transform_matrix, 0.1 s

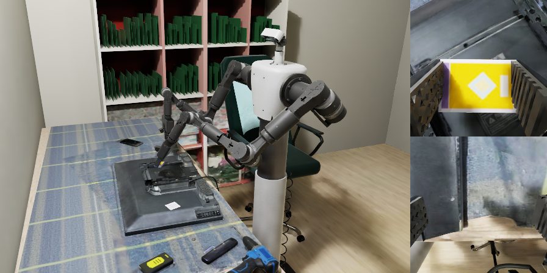R 487 -430 119, 2 1 -100, 0 -100 -1, 80. L 636 -25 157, 42 -26 -87, -56 -83 -2, 46. Camera 980 1619 903, -32 -88 -34, -94 34 0
right matrix: 1.000 -0.003 0.022 0.487 -0.003 -1.000 0.008 -0.430 0.022 -0.009 -1.000 0.119; gripper: 0.080
left matrix: 0.717 -0.556 0.422 0.636 -0.492 -0.831 -0.258 -0.025 0.494 -0.023 -0.869 0.157; gripper: 0.046

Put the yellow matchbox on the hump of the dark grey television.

right matrix: 1.000 -0.003 0.022 0.487 -0.003 -1.000 0.008 -0.430 0.022 -0.008 -1.000 0.119
left matrix: 0.723 -0.550 0.418 0.627 -0.480 -0.835 -0.270 -0.041 0.498 -0.006 -0.867 0.155; gripper: 0.041
